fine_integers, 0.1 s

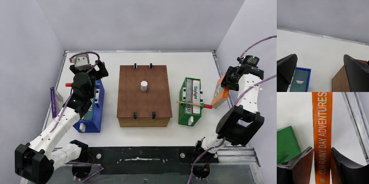R 328 -466 186, 50 -17 -85, -43 -90 -7, 27. L 372 224 310, 100 5 1, 5 -98 21, 86. Camera -162 15 944, 51 -1 -86, -1 -100 0
32758,-46643,18575,28888,-6796,8456,2746,37201,22376,30967,21234,2774,21462,8620

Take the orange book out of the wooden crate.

32902,-47467,15912,28580,-6745,7569,0,37202,22372,30991,21225,2774,21466,8620
